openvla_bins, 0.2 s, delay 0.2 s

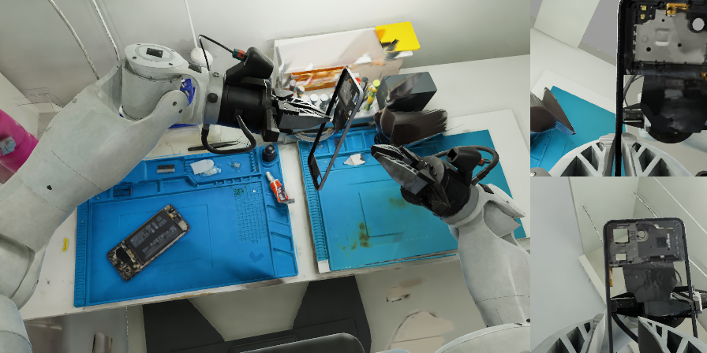R 165 -27 577, -82 -40 -40, -10 -59 80, 20. L 83 -89 605, 96 13 25, 11 64 -76, 4. Camera 834, 0 -37 -93

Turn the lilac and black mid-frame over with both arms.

129 128 128 128 129 128 58 128 129 129 128 128 129 0
